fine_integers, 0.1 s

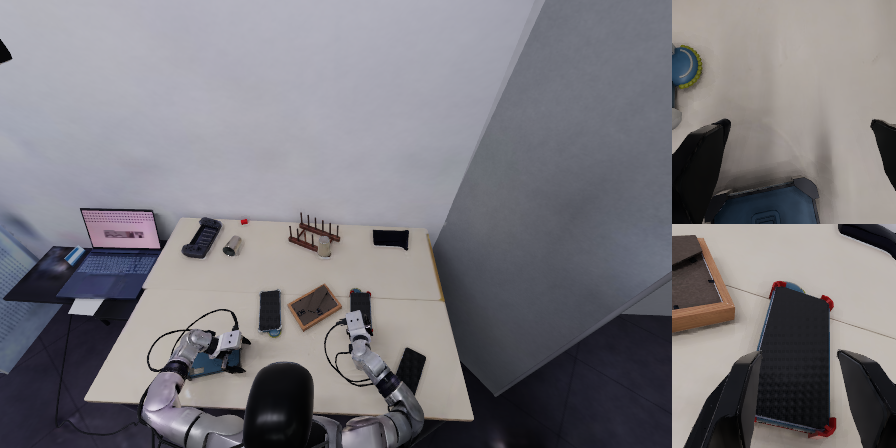R 375 -174 91, 90 -3 -43, 10 -95 28, 45. L 258 194 73, -1 -71 -70, -100 -2 4, 82. Camera -101 -68 1036, 70 -3 -71, -2 -100 2
37492,-17411,9103,24829,3542,15625,4480,25794,19404,7273,17808,-17152,7039,8207

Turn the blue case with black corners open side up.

36303,-16836,9007,23457,4995,16030,4466,25866,23147,6875,19258,-17542,6013,8280
